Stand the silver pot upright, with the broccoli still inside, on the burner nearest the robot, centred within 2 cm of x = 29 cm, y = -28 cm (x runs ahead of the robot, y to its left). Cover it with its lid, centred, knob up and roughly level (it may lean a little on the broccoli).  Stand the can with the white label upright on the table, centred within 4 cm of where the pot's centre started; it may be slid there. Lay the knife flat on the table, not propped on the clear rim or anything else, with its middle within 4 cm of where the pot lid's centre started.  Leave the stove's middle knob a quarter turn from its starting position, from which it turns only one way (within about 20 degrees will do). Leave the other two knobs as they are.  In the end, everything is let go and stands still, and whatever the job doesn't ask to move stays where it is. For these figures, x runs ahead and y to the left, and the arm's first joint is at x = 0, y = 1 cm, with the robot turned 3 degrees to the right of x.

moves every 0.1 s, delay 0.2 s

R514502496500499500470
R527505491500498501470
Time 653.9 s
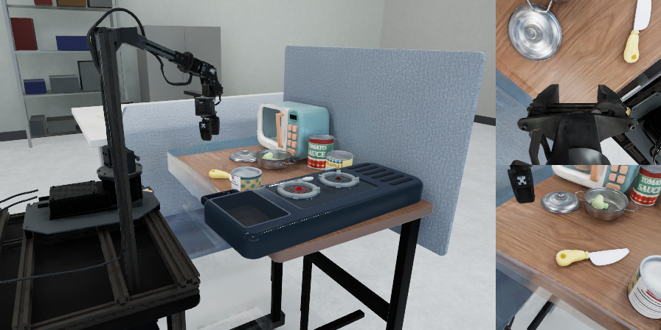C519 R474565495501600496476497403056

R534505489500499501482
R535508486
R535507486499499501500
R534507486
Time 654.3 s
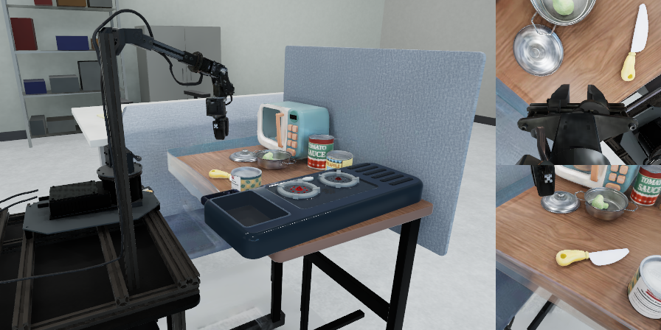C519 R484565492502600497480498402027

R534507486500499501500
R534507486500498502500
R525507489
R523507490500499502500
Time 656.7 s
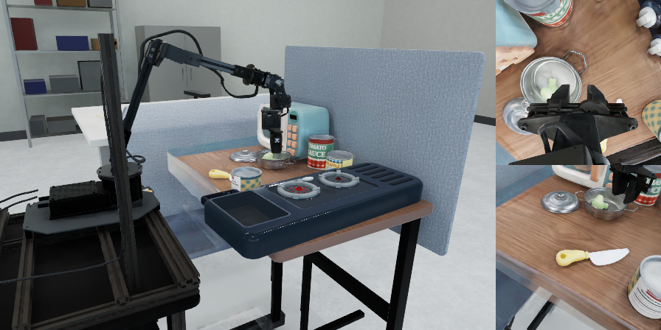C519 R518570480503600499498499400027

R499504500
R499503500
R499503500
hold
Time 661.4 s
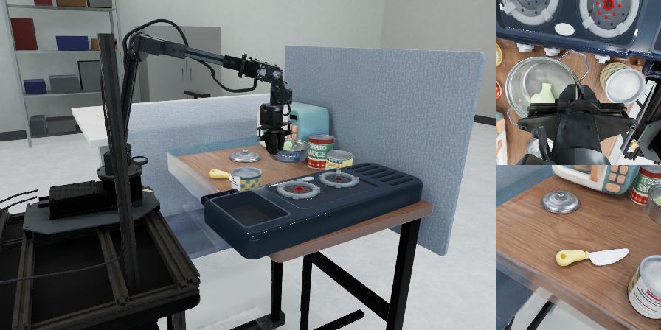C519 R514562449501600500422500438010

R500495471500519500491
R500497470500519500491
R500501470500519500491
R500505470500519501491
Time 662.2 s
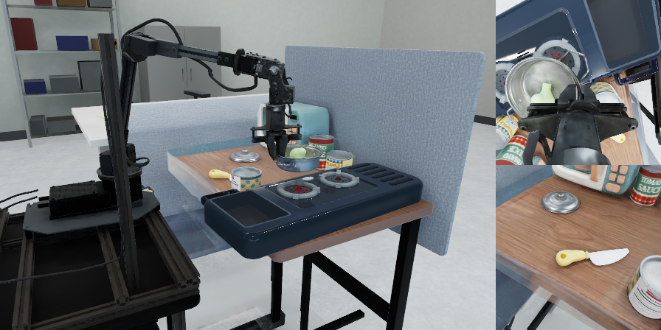C519 R513558427503600499401503487010

R500514490
R499515494
R498516497
R498516499
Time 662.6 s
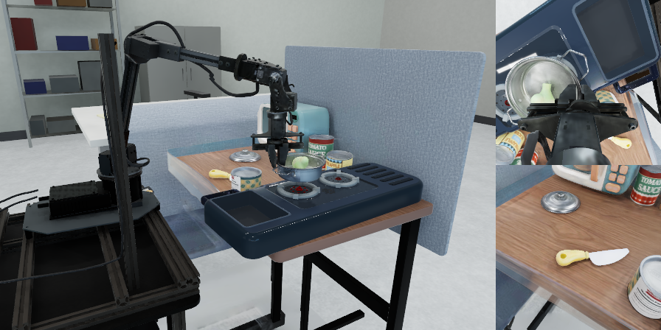C519 R514561422503600499400503493010

R498514500
R498512500
R499508500500500502514
R499507500500500502514
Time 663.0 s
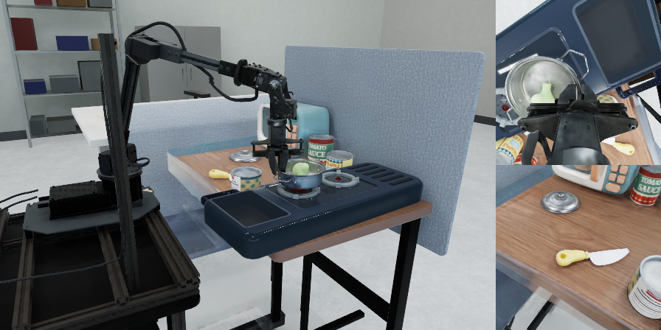C519 R514564422503600499400503494010

R499502500500500502511
R499498501
R499485501
R499473500
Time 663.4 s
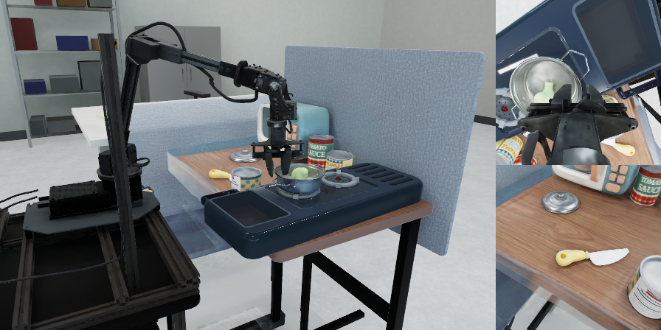C519 R514564422503600499400503494022

R501483500
R501494500
R499502501
R499503501
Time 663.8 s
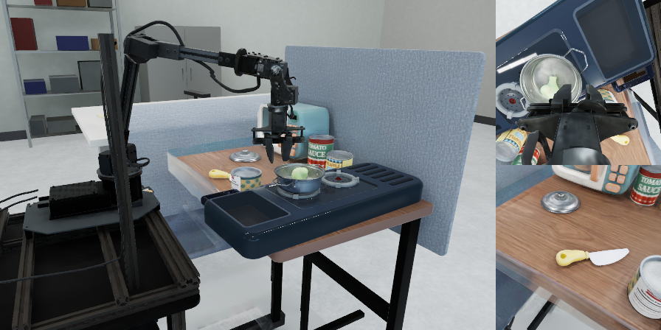C519 R514557422502600500400502493022

R499502501
R499502501
R500502500
R500502500
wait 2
R497501515500500500512
R495501530500500500512
R494500538500499500507
R497499531
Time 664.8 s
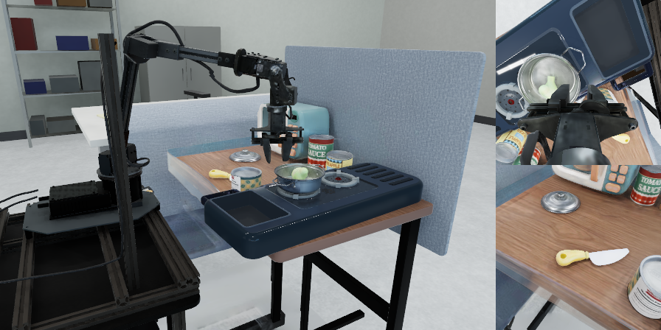C519 R512558424500600500400500496030

R496500529
R494502532
R493503539
R496501528
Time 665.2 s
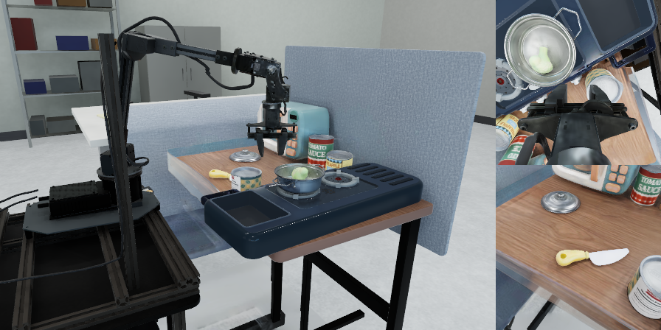C519 R511558436500600500400500496034

R496502527
R494505532
R492506538
R494503528
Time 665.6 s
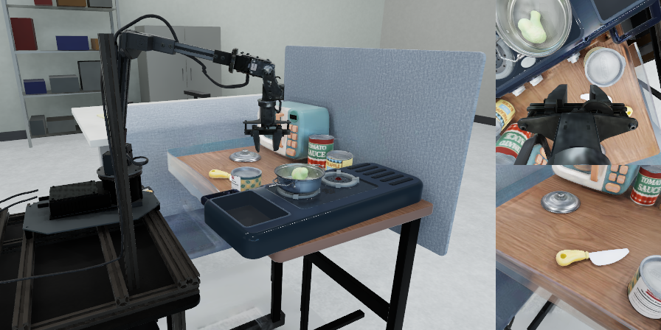C519 R509560447500600500400500496034

R495504527
R494506532
R491508538
R494505527
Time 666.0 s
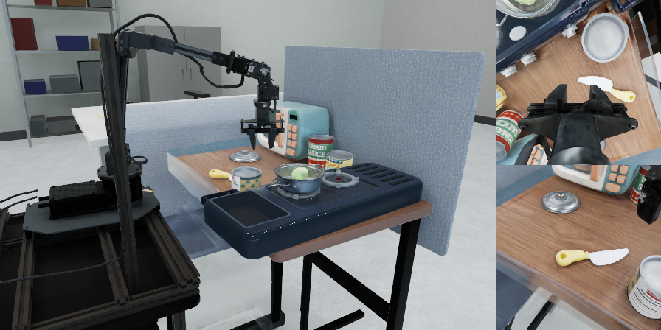C519 R507562458500600500400500496034

R494506526
R493509531
R491511537
R493509527
